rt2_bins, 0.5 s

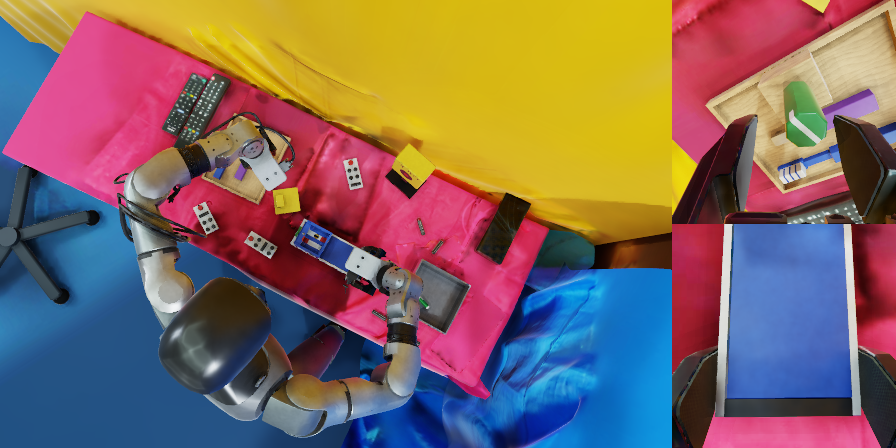R 262 -74 19, -10 60 -79, 99 17 0, 66. L 309 234 85, 4 -1 -100, -95 31 -4, 43. Camera 184 -74 1131, 11 8 -99, 62 -78 0

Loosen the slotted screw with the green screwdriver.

0 128 128 128 128 128 128 175 126 131 155 117 122 133 156
